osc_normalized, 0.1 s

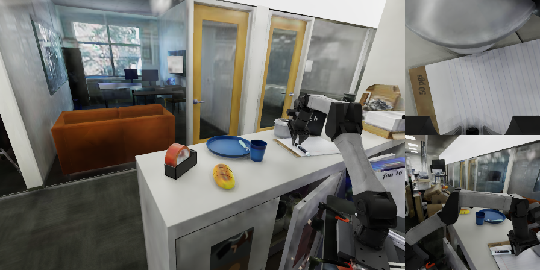R 273 -453 21, 19 -32 -93, -86 -51 0, 31. Camera 197 624 434, 49 -79 -37, -85 -53 2

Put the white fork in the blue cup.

[0.078, 0.047, 0.091, -0.053, -0.036, 0.020, 0.15]
